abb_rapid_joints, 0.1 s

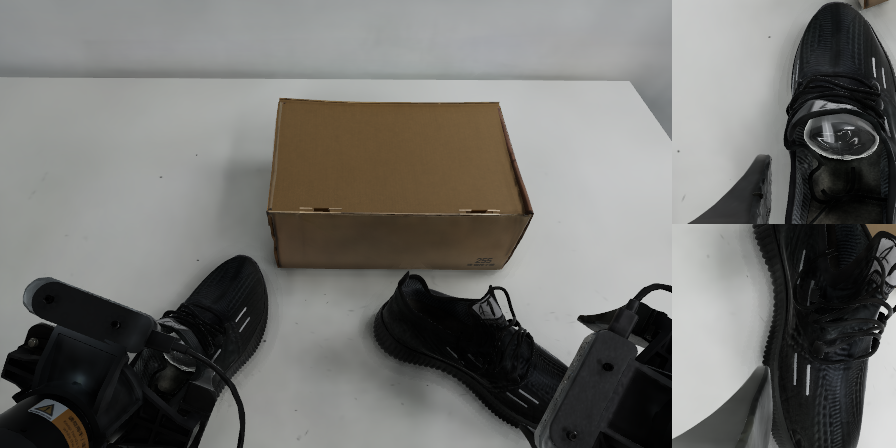R joints 79 45 -31 -42 61 30, 168 -165 161, 61 18 -77, 72 -52 45, 100. L joints -69 48 -30 45 60 -62, 188 194 159, 68 -8 -73, -32 -93 -19, 99. Camera 19 38 564, 62 -2 -78, -1 -100 1
T_ROB_R: MoveAbsJ [78.6,45.1,-31.2,-42.2,60.6,29.7], vmax, fine, tool0;
T_ROB_R: g_MoveTo 99.6;
T_ROB_L: MoveAbsJ [-69.4,48.4,-29.9,44.8,59.9,-61.7], vmax, fine, tool0;
T_ROB_L: g_MoveTo 99.4;

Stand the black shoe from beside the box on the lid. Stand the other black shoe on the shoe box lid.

T_ROB_R: MoveAbsJ [72.4,48.2,-29.5,-42.6,53.2,28.0], vmax, fine, tool0;
T_ROB_R: g_MoveTo 99.8;
T_ROB_L: MoveAbsJ [-64.3,50.5,-32.2,41.3,58.6,-54.7], vmax, fine, tool0;
T_ROB_L: g_MoveTo 99.6;
